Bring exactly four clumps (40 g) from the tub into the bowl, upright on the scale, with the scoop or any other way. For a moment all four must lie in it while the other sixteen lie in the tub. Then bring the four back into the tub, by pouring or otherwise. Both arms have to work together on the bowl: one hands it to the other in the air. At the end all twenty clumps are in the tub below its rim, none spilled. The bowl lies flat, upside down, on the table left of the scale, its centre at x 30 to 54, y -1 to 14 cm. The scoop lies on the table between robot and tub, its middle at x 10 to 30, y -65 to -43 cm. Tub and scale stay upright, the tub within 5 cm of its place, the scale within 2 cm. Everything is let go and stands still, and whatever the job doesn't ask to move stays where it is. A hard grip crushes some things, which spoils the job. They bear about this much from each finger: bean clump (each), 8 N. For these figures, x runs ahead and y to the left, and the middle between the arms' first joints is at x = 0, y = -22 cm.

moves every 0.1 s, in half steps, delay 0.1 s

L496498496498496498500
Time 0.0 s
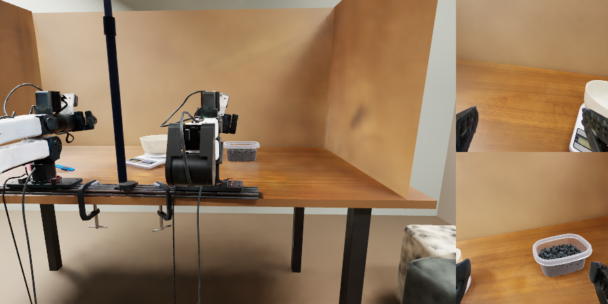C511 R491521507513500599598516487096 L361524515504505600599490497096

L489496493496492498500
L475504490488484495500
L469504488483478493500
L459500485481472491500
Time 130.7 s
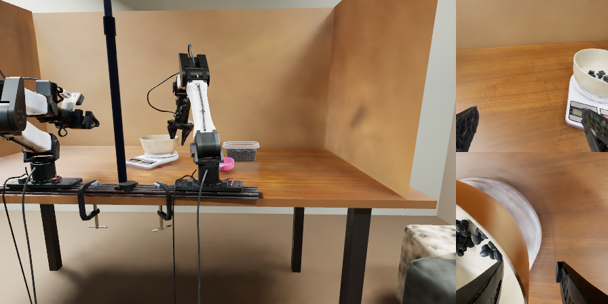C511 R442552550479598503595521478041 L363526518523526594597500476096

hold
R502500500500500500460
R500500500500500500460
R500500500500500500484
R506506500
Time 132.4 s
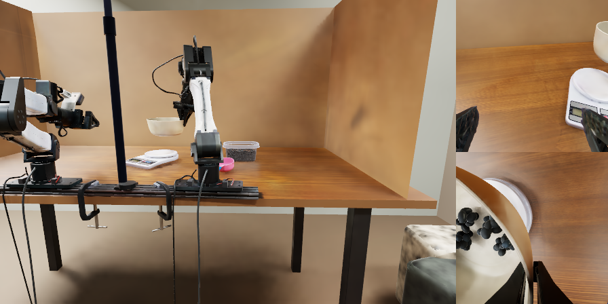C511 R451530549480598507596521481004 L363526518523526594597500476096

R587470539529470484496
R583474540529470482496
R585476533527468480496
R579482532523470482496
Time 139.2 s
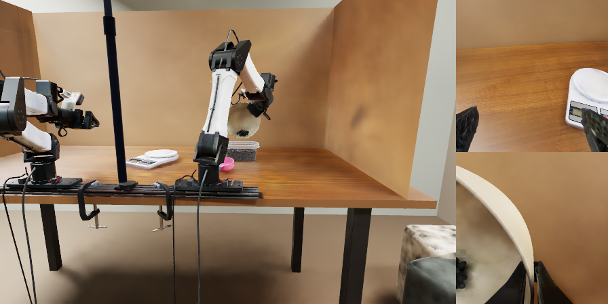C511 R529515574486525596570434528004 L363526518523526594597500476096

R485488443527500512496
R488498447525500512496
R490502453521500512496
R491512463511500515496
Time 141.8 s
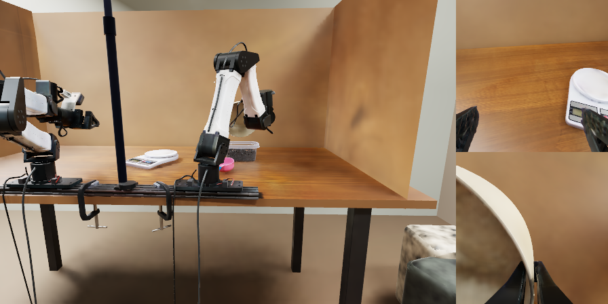C511 R527512559483486598573432503004 L363526518523526594597500476096

hold
hold
hold
hold
hold
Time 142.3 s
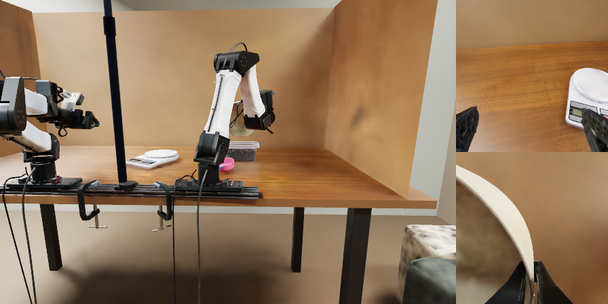C511 R528512559484486598573432502004 L363526518523526594597500476096

hold
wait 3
R488492501500498498496
R478486504500496498496
R456468505502490498496
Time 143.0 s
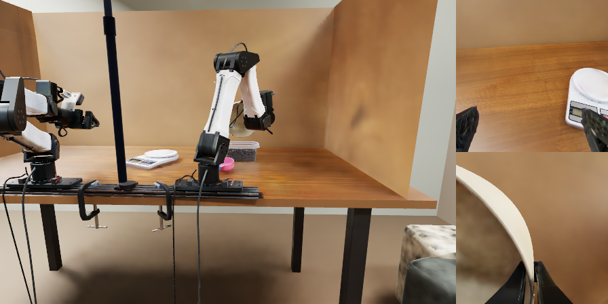C511 R528513559485486598574433502004 L363526518523526594597500476096

R433450509504484496496
R430440505508484493496
R424428504510482493496 L504494504500502500500
R420432506510480493496 L508488505502506500500
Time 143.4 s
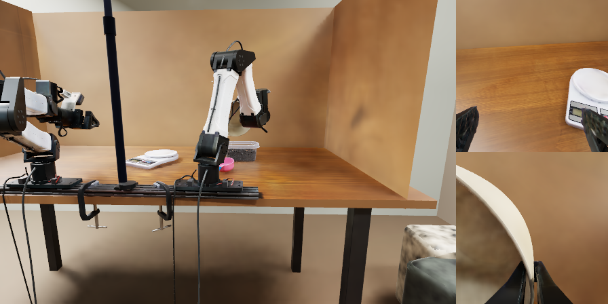C511 R520511561479488597574433507004 L363526518523526594597500476096

R411432511510476493496 L511484509502506502500
R405438511510474493496 L522472518506514504500
R403438512510474493496 L532462526508522505500
R403436512511472493496 L538458529509526507500
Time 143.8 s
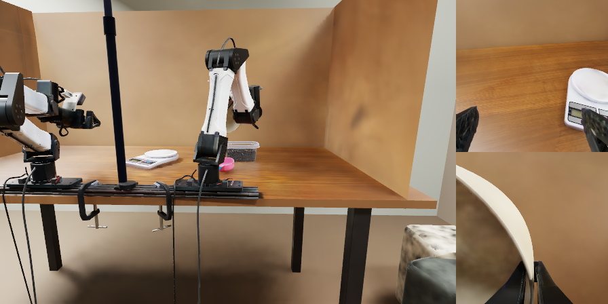C511 R508508564469488594573434516004 L364525519526526593596500473096

R403442514511472493496 L547460532509530507500
R403448518510472493496 L553458534511534507500
R403460518508472493496 L555460536511536507500
R403462518508470493496 L555462534511536509500
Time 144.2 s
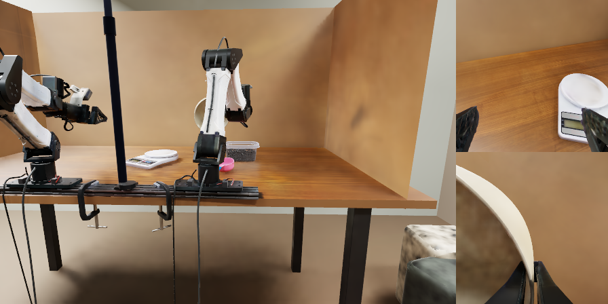C511 R493507567457489590571434526004 L370521525537524590592503461096

R403464518508470493496 L557462534511538509500
R403470520508470493496 L557460534513538509500
R403478520506472494496 L557460534513538509500
R403482520504472494496 L559458532513538509500
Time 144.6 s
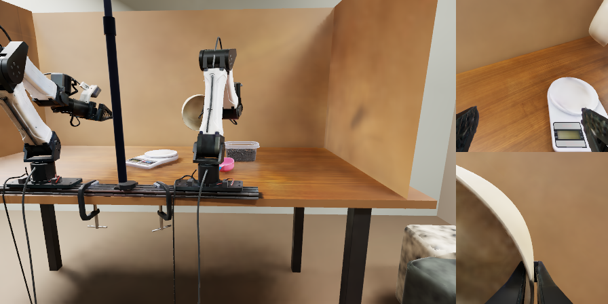C511 R478505569445489583566434535004 L377518532551524582584506446096

R403478518506472494496 L559458532513538509500
R403474518508472493496 L559460532513538509500
R403474518508470495496 L558462530513540507500
R403476516508470495496 L558464530511540507500
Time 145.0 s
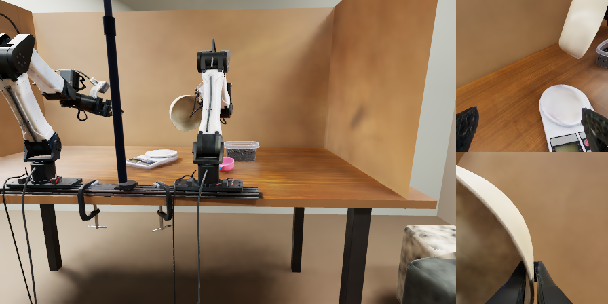C511 R463506572434490575561435545004 L384514538564524573573511433096

R405478515508472495496 L565470533511538507500
R411476513508474495496 L567472533513534507500
R421476510508476495496 L560476529510530505500
R440474507510480495496 L548480522510522503500
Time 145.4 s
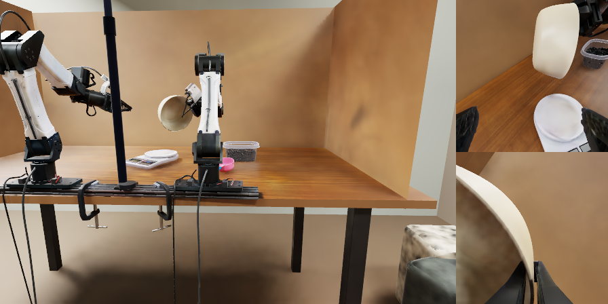C511 R449506575425491566554435553004 L393510545574524563561515422096

R450476506510482495496 L539488517508516503500
R456478505508484495496 L537496513506514502500
R456478503508486495496 L533496515504510502500
R460476501508486497496 L529494514504508502500
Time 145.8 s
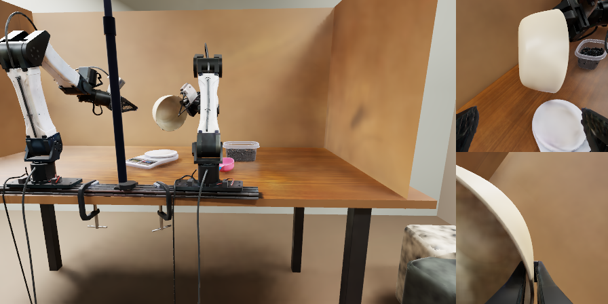C511 R443506576421492561551435556004 L398510548578524558555517418096

R464476501510488497496 L525492512504506502500
R470478502510490497496 L521492512506504502500
R472482502508490497496 L519496515504504502500
R474486502506490496496 L517502517
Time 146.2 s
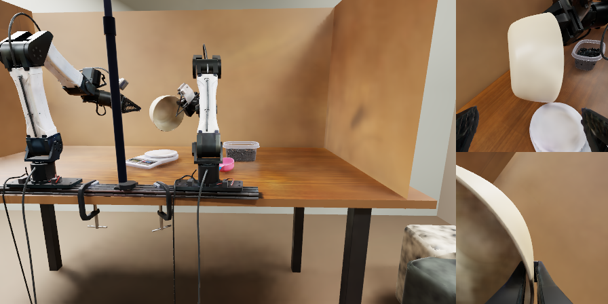C511 R440506577420492559549435558004 L401511548580524555553517417096

R474486500506490496496 L515502515
R478482500508490497496 L513498511
R480478500510492497496 L511494509
R484478499510492497496 L509492509
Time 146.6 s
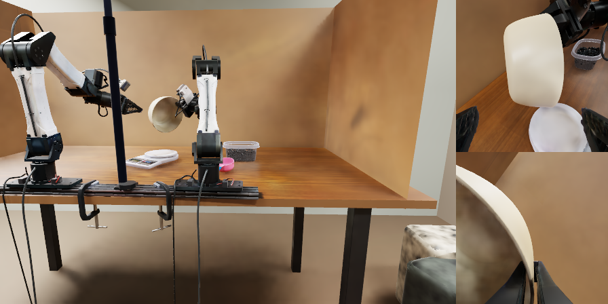C511 R438508577419493558548436560004 L402512549580525555552517416096

R484474499510492497496 L509492509
R484474497510492497496 L509492507
R484474499510494497496 L509492507
R484476499510494497496 L507492508
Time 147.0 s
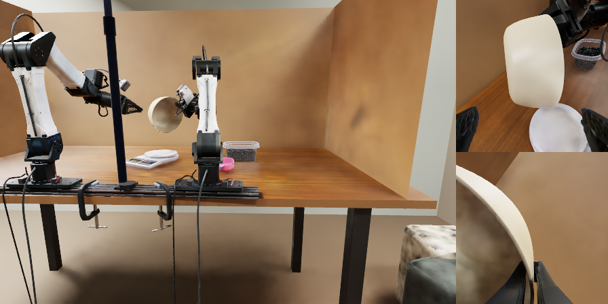C511 R438508577418493557548436560004 L402512550580525555552517416096

R486476499510494497496 L507492508
R484474499510494497496 L509492507
R484476499510494497496 L507492508
R484476499510494497496 L507492508
R486476499510494497496 L509492507
R486476499510494497496 L509492507
R486476499510494497496 L507492508
R486476499510494497496 L507492508
R486476499510494497496 L509492507
R486480499508494497496 L507492508
R490488497506496498496 L507492508
R496494498 L507492508
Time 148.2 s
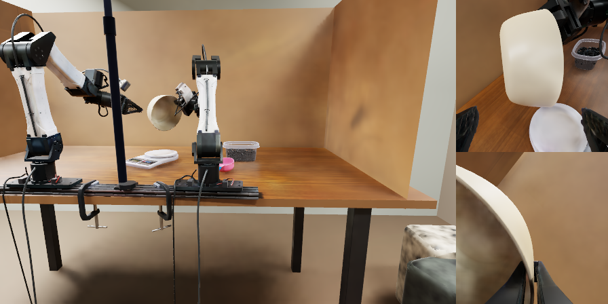C511 R437505577417492555546433559004 L402512550580525555552517416096

L507492508
L507492508
L506494506
L504498504
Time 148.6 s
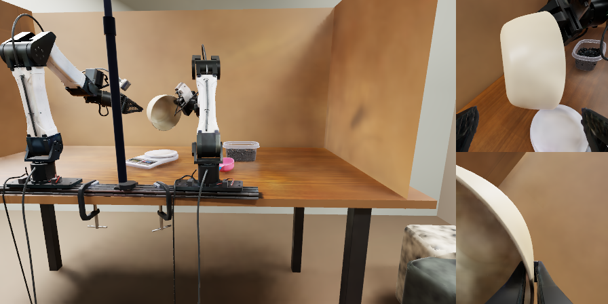C511 R436505577417491555545433558004 L403511550580524555552518416096

hold
hold
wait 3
L513502507498502498500
L525502514496502496500
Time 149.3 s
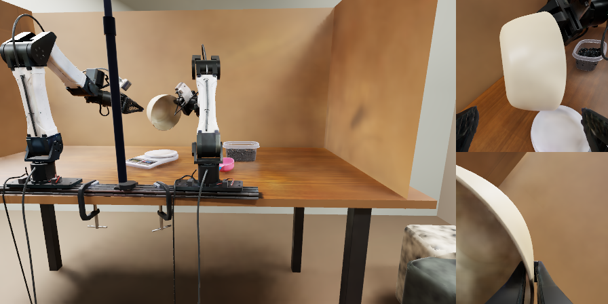C511 R436505577417491555545432558004 L403511551580524555552519416096

L538508521494502494500
L540512523492500495500
L532512520492498495500
L523510518492496497500
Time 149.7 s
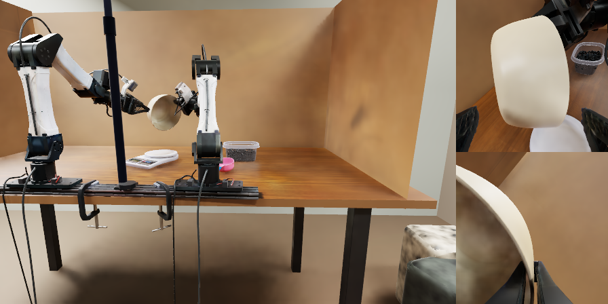C511 R436505577417491555545432558004 L410512554582523553549519415096

L519508517494496496500
L517506517494496496500
L515508513494498498500
L513508511494498498500
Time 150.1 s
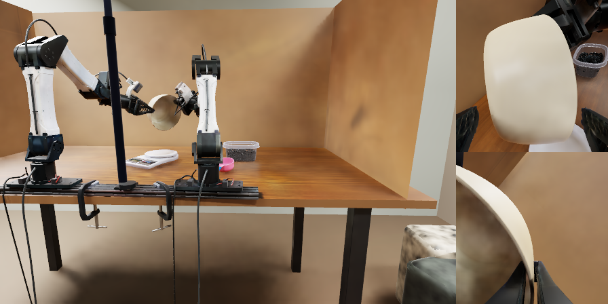C511 R436505577417491555545432558004 L414513556582523553549518415096

L511506511494498498500
L513506511494498496500
L513506511494496496500
L509506507494496496500
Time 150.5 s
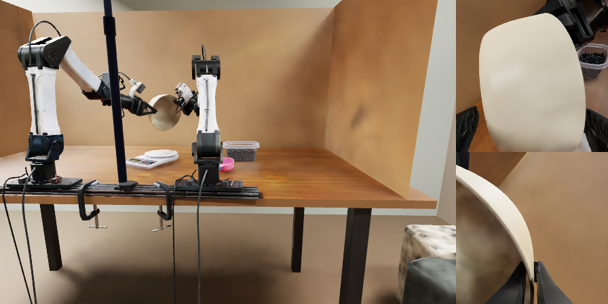C511 R436505577417491555545432558004 L416514558582523552549518415096

L502504504494496498500
hold
hold
hold
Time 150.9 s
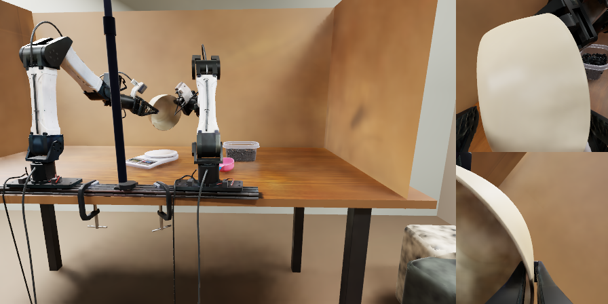C511 R436505577417491555545432558004 L417514559581523553550518415096

L498504498
hold
hold
hold
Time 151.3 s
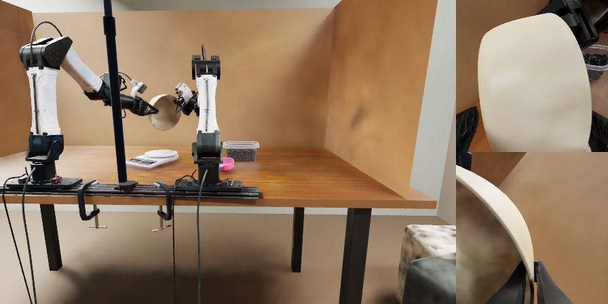C511 R436505577417491555545432558004 L417514559581524553551517415096

hold
L500502498498500498460
L500502500500500498460
L500502498500502500460
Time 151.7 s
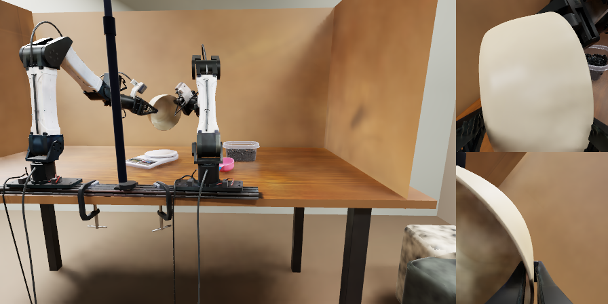C511 R436505577417491555545432558004 L417514559581524554551516416079

L500502498500502500460
L500502498500502500460
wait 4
R500500500500500500536
R500500500500500500536
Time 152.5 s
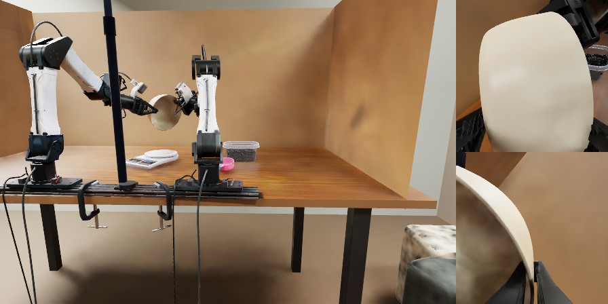C511 R436505577417491555545432558011 L417514559581524553551516416079

R500500500500500500522
hold
hold
hold
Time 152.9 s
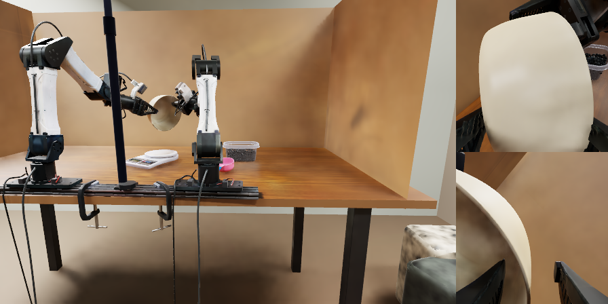C511 R436505577417491555545432558039 L417515559581524553551515415079

R510500493
R519500484
R544500468500502500500
R564500451
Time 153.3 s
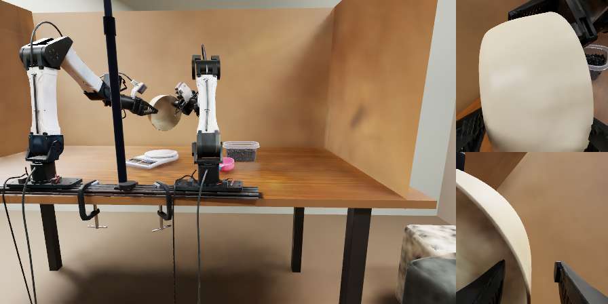C511 R437505577416491554545432558039 L417515559582524553550515415079

R568498449500502500500
R566498445498504504540 L494500498502498502490
R563506437492504507540 L488500497502498504490
R567516437487508509535 L482500495502496506490
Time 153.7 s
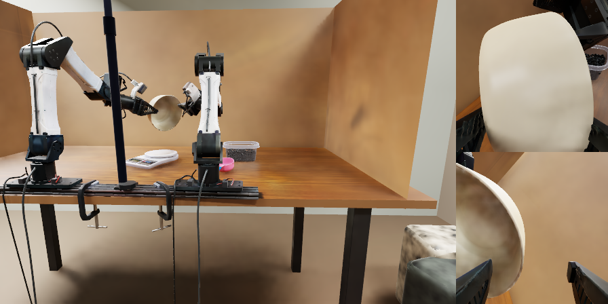C511 R447504570418490557547431555069 L417515559582524552550515415079

R565516433481518514518 L463508489509496515490
R559516429475526520508 L445512486516494525490
R543516434470530524500 L427512486525492534490
R538516445468536527500 L421506486533490542490
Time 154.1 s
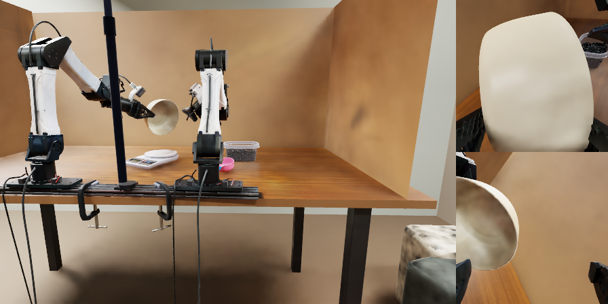C511 R456507560424490564555438556095 L413519557579531553549518415079

R538518451468540527500 L417506490538490545490
R541520455468544527500 L415510491538490547490
R543520455468544527500 L415516493536490549490
R541522455468544527500 L415518491536490551490
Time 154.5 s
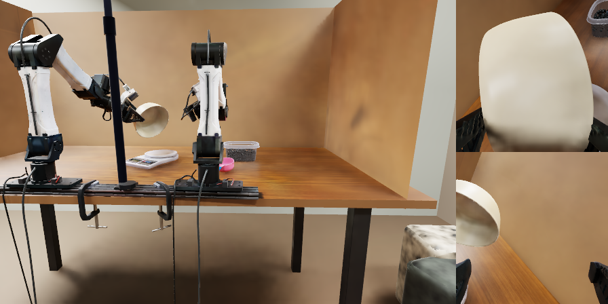C511 R461508551438493578571453552095 L401522555571538559546539420079

R538524453470544528500 L415518493536490551490
R538526453470544528500 L413516493534490551490
R540530453468546529500 L413516491532490550490
R544528452470546526500 L413516491532490550490
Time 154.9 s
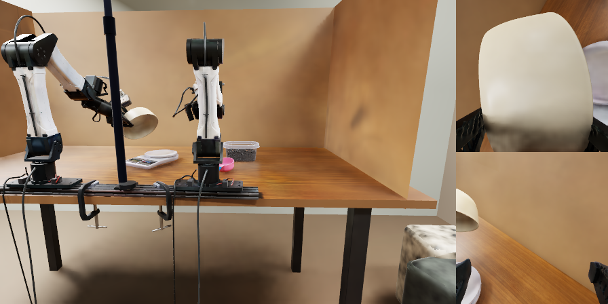C511 R465511543456501590585469542095 L389526554559544568537560429079

R544522452474546526500 L413518489532490550490
R546522452474548526500 L413518491532490552490
R544524452474546526500 L415518489530490552490
R547524454476546526500 L415518489530490552490
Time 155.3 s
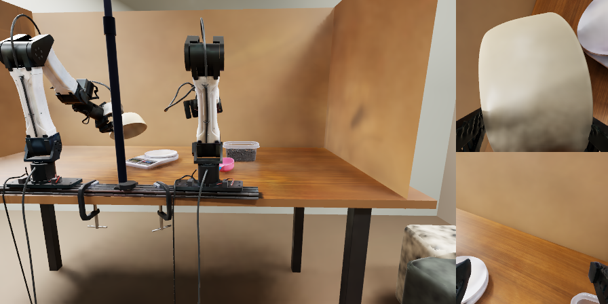C511 R470512536474511596595484527095 L377531553546546576524576440079

R541526465480540524500 L415530489526490550490
R534526473483534519500 L417544488522490548490
R527526484487524515500 L433542487513492539490
R519522488491518511500 L437556487511494533490
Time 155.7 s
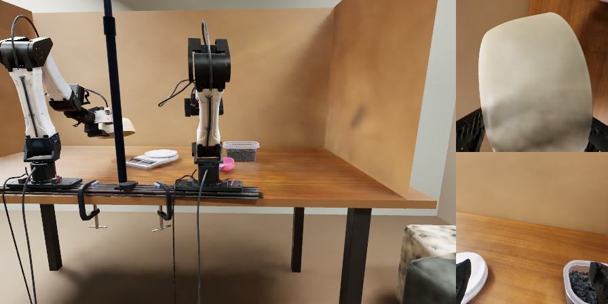C511 R474513530490519598599495511095 L365535553533543584508587452079

R511520491493512509500 L437568487510494531490
R505520492492508507500 L440574483506494528490
R506514494496506504500 L457578483500496520490
R504510496 L467568489499498514490
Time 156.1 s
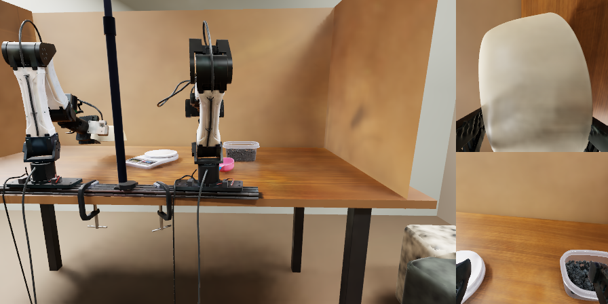C511 R476515529494523597600498506095 L356543552525540588496591459079

R502510496 L475564490499500508490
R502508496 L481556487
R502510496 L489548489
R502510496 L493538490498500502490
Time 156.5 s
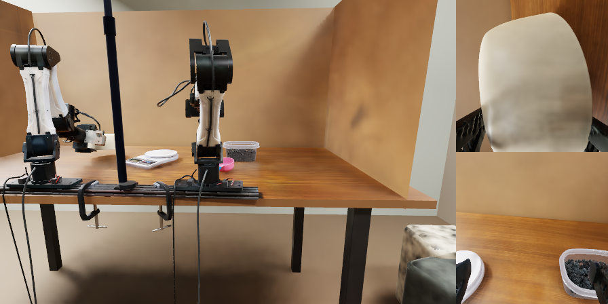C511 R476515529495523597600499505095 L352551553523540589492592461079

R502510496 L495534492
R502510496 L495532490
R502510496 L495530490
R502510496 L495522490
